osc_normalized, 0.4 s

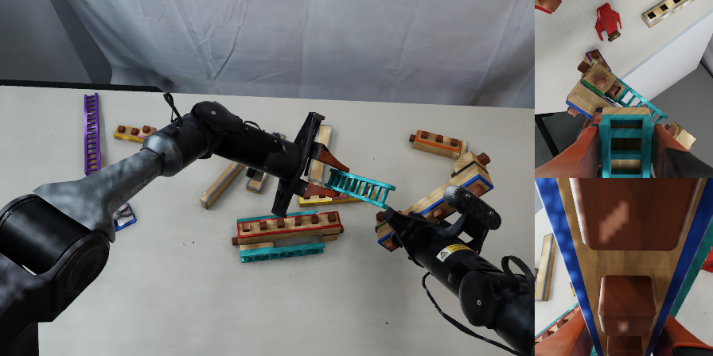R 311 -219 153, 73 18 -66, -28 -80 -53, 31. L 363 -98 203, -2 -87 -48, 77 -32 55, 31. Camera -7 -9 758, 55 3 -83, 5 -100 0

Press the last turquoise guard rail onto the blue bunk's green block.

[0.097, -0.002, 0.210, -0.248, -0.343, 0.118, 1.00, 0.067, -0.158, 0.093, -0.192, 0.363, 0.223, 1.00]
